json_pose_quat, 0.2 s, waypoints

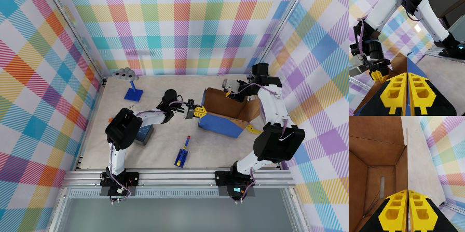R 395 -283 225, 46 44 -77, 88 -30 36, 3. L 272 -139 231, -33 -94 4, -72 22 -66, 3. Camera -109 0 850, 51 1 -86, 0 -100 -2
{"right": {"position": [0.395, -0.283, 0.225], "rotation": [0.028, -0.733, -0.590, -0.338], "gripper": 0.003}, "left": {"position": [0.272, -0.139, 0.231], "rotation": [0.403, 0.177, -0.670, 0.598], "gripper": 0.003}}

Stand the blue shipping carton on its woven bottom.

{"right": {"position": [0.388, -0.281, 0.221], "rotation": [0.078, -0.749, -0.583, -0.305], "gripper": 0.000}, "left": {"position": [0.267, -0.129, 0.213], "rotation": [0.337, 0.057, -0.679, 0.649], "gripper": 0.000}}
